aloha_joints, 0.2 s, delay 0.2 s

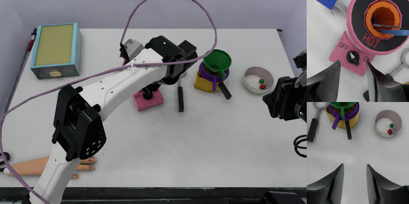R joints -4 47 51 -36 -11 -8, 263 -297 245, 86 14 -49, 17 -99 2, 32. L joints -47 135 130 -84 -45 -100, 391 39 130, 53 48 -70, 77 -62 16, 39. Camera -35 16 727, 51 -1 -86, -1 -100 1
[-0.821, 2.348, 2.261, -1.460, -0.794, -1.748, 0.42, -0.068, 0.817, 0.898, -0.628, -0.196, -0.132, 0.35]

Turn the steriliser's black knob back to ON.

[-0.825, 2.356, 2.244, -1.454, -0.793, -1.754, 0.43, -0.121, 0.826, 0.884, -0.705, -0.196, -0.139, 0.36]
